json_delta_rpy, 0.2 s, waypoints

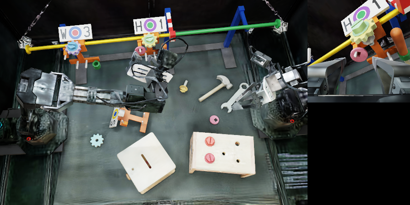R -29 -241 261, -8 77 -63, -56 49 67, 64. L 166 45 255, 94 17 -28, -2 -82 -57, 48. Camera -309 23 1003, 37 -1 -93, -6 -100 -2

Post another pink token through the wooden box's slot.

{"right": {"position": {"x": 0.0, "y": 0.0, "z": -0.1}, "rotation": {"roll": -0.1, "pitch": 0.0, "yaw": 0.0}}, "left": {"position": {"x": 8.7, "y": 4.1, "z": -5.7}, "rotation": {"roll": -0.6, "pitch": -0.1, "yaw": 0.1}, "grip": 0.77}}
